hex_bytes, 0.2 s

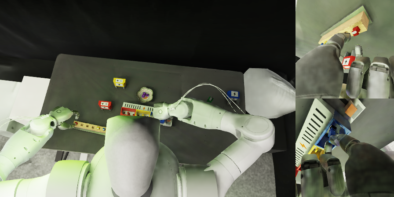R 75 1110 314, -3 98 21, 96 8 -26, 2, tips -44 -86 192, -43 -94 191, -29 -73 101, -9 -77 96, 10 -85 87. L -377 1120 287, 17 99 -4, 16 1 99, 23, tips -44 80 194, -44 113 194, -23 80 98, -2 81 92, 15 86 84. Camera 1199, 1 94 35, 100 -1 0

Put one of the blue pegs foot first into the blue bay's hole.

7EC7FC82480C7E481CFFF800800800800800800800800800800800800800800800800800800800800800C4C800800800800800800800800800800800800800800800
